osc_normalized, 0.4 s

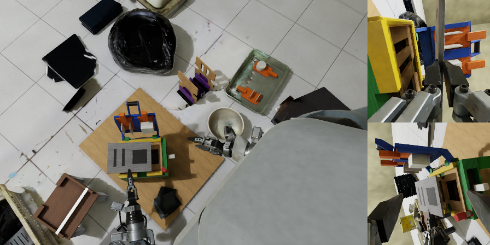R 243 -136 303, 83 38 -40, -37 -17 -91, 78. L 361 101 226, 79 -61 -1, -6 -10 99, 6. Camera 123 51 1200, 21 -23 -95, -75 -67 0

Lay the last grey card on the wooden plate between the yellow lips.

[0.000, 0.000, 0.000, 0.000, 0.000, 0.000, -0.54, -0.047, -0.077, -0.081, -0.045, 0.003, 0.000, 1.00]
